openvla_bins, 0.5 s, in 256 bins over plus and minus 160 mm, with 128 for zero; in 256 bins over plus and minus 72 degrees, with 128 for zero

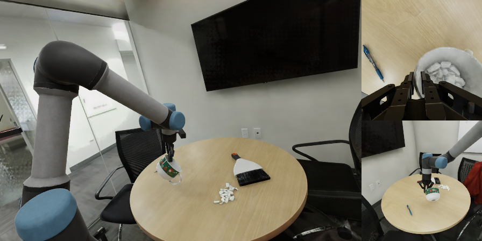R -58 205 954, 1 94 35, 25 33 -91, 12. Camera 559, -23 -94 -25

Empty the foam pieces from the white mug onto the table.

138 144 112 119 114 190 0
